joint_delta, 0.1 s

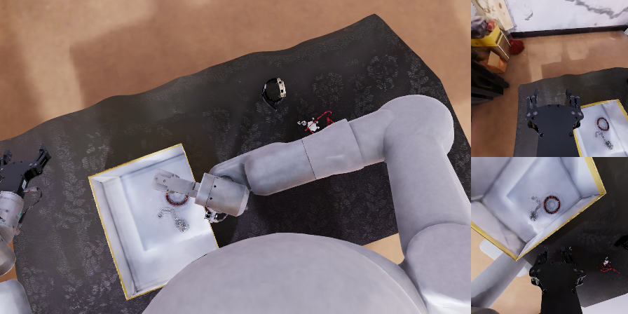R joints 51 19 -100 -100 113 50 -62, 236 15 155, 6 9 -99, 80 -60 0, 32. L joints 17 33 -12 -104 -26 39 -16, 456 365 265, 78 -15 -60, -17 -99 2, 69. Camera 142 -6 1194, 17 -6 -98, -32 -95 0

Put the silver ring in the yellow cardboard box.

R523526470495494484534499
